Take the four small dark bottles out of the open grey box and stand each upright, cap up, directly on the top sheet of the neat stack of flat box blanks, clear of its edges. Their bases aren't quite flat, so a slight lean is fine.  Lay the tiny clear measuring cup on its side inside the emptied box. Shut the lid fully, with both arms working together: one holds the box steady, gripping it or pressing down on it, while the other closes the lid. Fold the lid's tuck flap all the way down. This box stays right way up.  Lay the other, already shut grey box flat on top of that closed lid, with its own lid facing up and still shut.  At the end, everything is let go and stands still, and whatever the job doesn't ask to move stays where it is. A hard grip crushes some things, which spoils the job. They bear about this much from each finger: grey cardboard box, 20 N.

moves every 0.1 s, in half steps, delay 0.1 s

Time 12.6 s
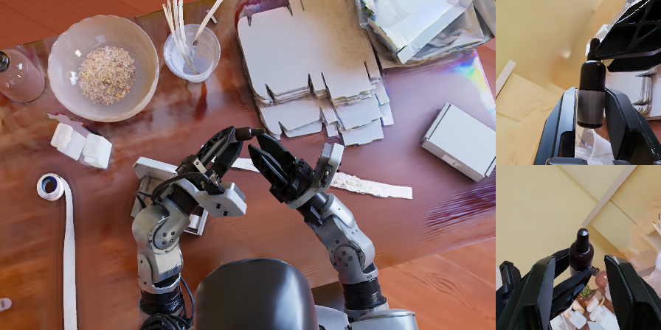C581 R503698292433468567525575561036e548718217 L498702295564513576538580454020e467723219

R489498519498502502474 L502504502
R496504510498500502474
R500506502498500500487
R500504500498500500491
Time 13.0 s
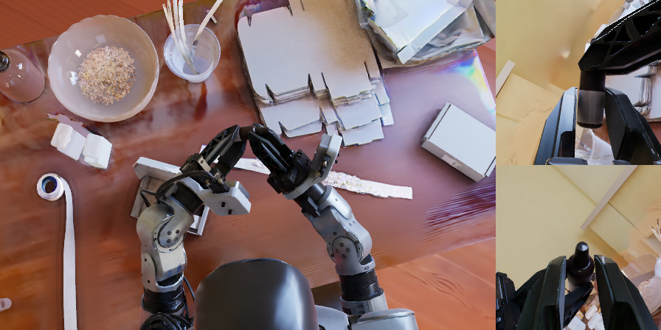C581 R502697295434468568525576560020e547719220 L499703296564513576538581454020e468723220

R500504500498500500491
R500502500500500500491
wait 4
L500500500500500500514
L500500500500500500509
hold
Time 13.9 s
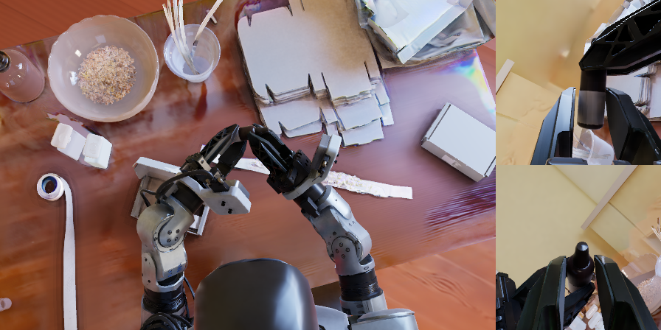C581 R502697295434468567524576560020e547719220 L499703296563513576538580454029e468723220

hold
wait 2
L486498484
L473496465
L443504461490496498495
